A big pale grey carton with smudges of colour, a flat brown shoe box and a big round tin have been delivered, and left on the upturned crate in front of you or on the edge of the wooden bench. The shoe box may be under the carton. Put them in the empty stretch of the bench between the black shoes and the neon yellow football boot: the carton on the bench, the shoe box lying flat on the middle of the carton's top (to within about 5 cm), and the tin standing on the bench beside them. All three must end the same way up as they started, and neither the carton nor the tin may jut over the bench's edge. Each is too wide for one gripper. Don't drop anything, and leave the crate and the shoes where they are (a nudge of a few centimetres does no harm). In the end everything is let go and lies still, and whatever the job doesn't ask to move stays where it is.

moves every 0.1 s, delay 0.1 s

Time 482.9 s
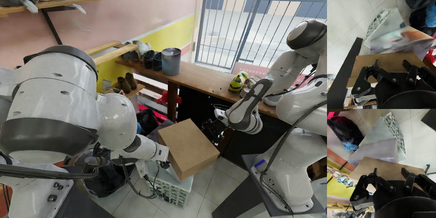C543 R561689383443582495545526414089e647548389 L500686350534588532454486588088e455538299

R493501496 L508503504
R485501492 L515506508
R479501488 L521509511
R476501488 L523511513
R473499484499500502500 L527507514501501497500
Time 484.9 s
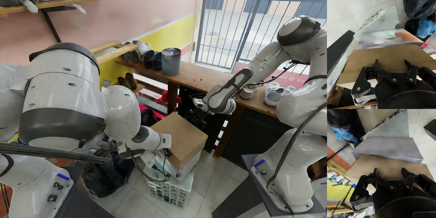C543 R538688402449584479566522428089e636548393 L499686365526589538435487575088e455539304

R462499492498492507500 L506496528505495496500
R471500493499495506500 L503500521504496497500
R479501497500496505500 L498504514503497499500
R485503503501498505500 L493508508502497500500
R485503503501498505500 L493508508502497500500
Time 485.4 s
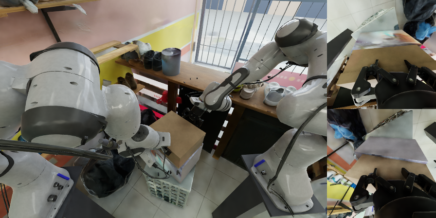C543 R535688406450584477569522431089e635550394 L497687367524589539431488572088e455539305

R485503502500498505500 L494507508502497500500
R486503501500498505500 L496505507502497500500
R486503500500498504500 L498504507502497499500
R487503499500498504500 L498503506502498499500
R487503499500498504500 L499503506502498499500
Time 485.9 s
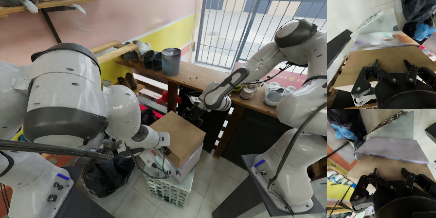C543 R534689407450584478569523431089e635550394 L496688368523589539431487571088e455539306

R488502498500498504500 L500503505502498499500
R490502497499498503500 L501502504
R493501496 L503501503
R495500495 L505500502
R496499494 L505499502
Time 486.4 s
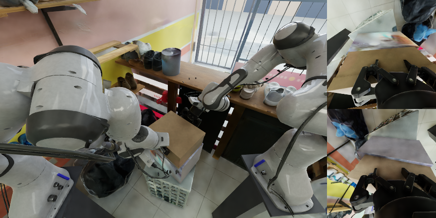C543 R532690408448583477570525433089e635553395 L495689368522589540429486569088e456541305

R497498493 L504499502
R497497493 L504499502
R497497493 L503499501
R497497493 L503499501
R497497493 L503498501
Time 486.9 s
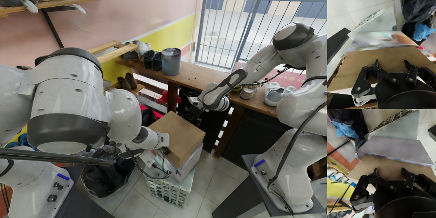C543 R532690408448582477570525433089e635554395 L495689369523588541429486569088e456541305

R497497493 L503498500
R497497493 L503498500
R497497493 L503498500
R497497493 L503498500
R497497493 L503499500
R497497493 L502499500
R497497493 L502499500
R497497493 L502499500
R497497493 L502499500
R497497493 L502499500
R497497493 L502499500
R497497493 L502499500
R505497501 L492499490
R513497509 L482499479
R515497511 L479499476
R516503513501499501500 L474503474497499505500
R518511514502498501500 L471507475494497510500
R519523515504497502500 L468520475496494515500
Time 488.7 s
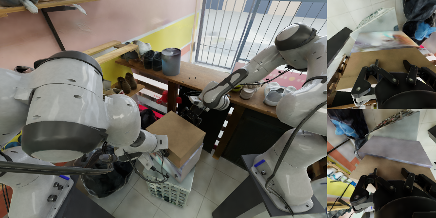C543 R533690410448582476571526434089e637555395 L494689365525587542430487570088e456542301

R519532517505497502500 L467531475499492519500
R519531515505498502500 L472528476500493517500
R517534514504501503500 L478537481507495512500
R514535514505503504500 L481545490513496508500
R513532514505504504500 L480544498514497507500
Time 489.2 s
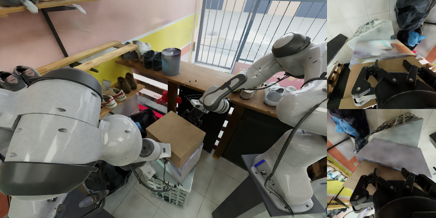C543 R535698412446581476573530439089e639563395 L490695359510590543428477565088e457546290

R511532512505505505500 L484548504511500501500
R510530511505505506500 L487546509506502497500
R509528510505505506500 L488541514502502495500
R510524510504505505500 L487535515499501495500
R509522509504504504500 L487529510495501496500
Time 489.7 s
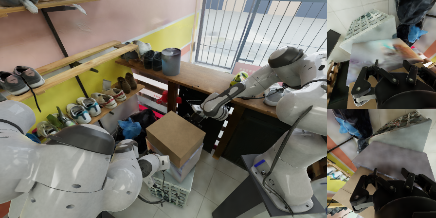C543 R535709413440577480569538439089e642577395 L491710360515582555428471563088e458569276

R509519508504504504500 L488523505492501497500
R509517508504503503500 L487518501491501499500
R509515507504503503500 L487514499490500500500
R510513508504503502500 L487511496491501500500
R510512508504503502500 L487510493491501501500
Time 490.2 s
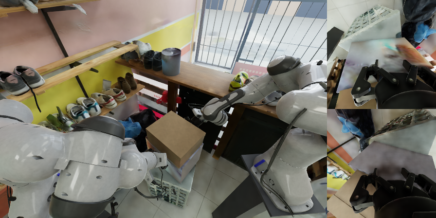C543 R534715412436574482566543438089e644586393 L492716364523583551428479566088e461575288

R510511507504503502500 L487510492491501501500
R511510507504502502500 L487509491491501501500
R511507507503502501500 L487506491492501502500
R512505508503503500500e505500498 L487504491494500503500
R512502509502503500500 L487503490495500503500e501490510
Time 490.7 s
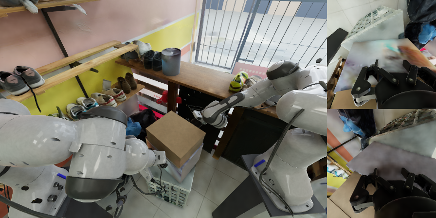C543 R533719412433573483565546439089e645591391 L492718365526585546429485568088e462575296

R512501509502503499500 L487502488495500503500
R513500509502503499500 L486502488496500504500
R513500508502503499500 L485500491496499503500
R512500506 L488499494497498503500
R511500503 L492497497498498502500
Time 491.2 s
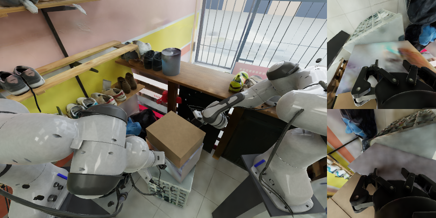C543 R534719414433572486564547439089e646592391 L490720363525587543430486570088e462574298

R508499500 L496497499
R504498498 L498499500
R502497497
R501497497 L500502500
R500498498 L500502500
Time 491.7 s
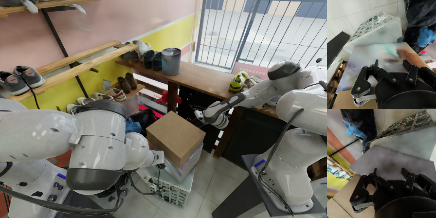C543 R536719414433573487563547439089e647591391 L489718362524588542429486569088e462572299

L501502501
L501501501
L501501501
L502501501
L502501501
L502501501
L501501501
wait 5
R497501496 L506501505
